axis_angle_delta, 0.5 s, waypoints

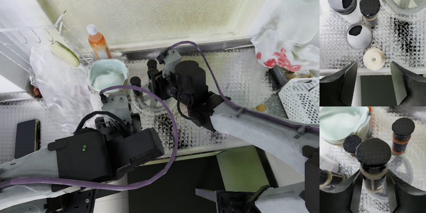R 380 13 129, 67 64 -38, 63 -76 -17, 39. L 190 94 144, 69 10 -72, 15 -99 0, 57. Camera 65 -13 618, 42 1 -91, 3 -100 0

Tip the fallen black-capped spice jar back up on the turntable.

right position: 0.5 1.7 5.6; rotation: 0.23 -0.89 0.38 18.8; gripper: 1.9
left rotation: 0.31 0.95 0.04 0.1; gripper: 5.8
